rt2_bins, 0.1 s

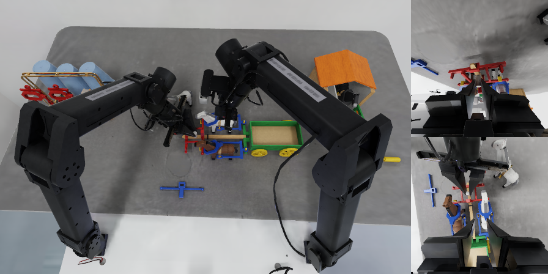R 356 -37 133, 3 31 -95, 100 -10 0, 25. L 325 45 67, -14 -58 -80, 97 -23 0, 12. Camera 3 -16 717, 43 3 -90, 3 -100 -2

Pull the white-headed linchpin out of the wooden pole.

0 128 128 128 128 128 128 184 128 128 130 128 128 128 255
